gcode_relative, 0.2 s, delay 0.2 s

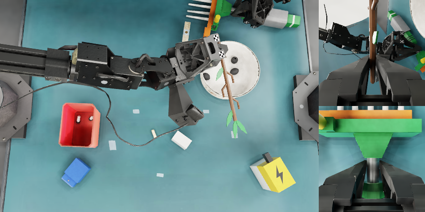R 294 -215 34, 11 54 -84, 98 -19 0, 16. L 74 -117 245, 39 -82 -41, 4 46 -89, 4. Camera -158 7 791, 20 0 -98, 1 -100 0

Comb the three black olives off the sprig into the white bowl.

T1 G91 G1 X1.1 Y0.4 Z-0.8 A0.1 B0.5 C-0.1 S0.7
T2 G91 G1 X-2.0 Y7.2 Z-10.1 A-2.0 B8.0 C-0.1 S0.0
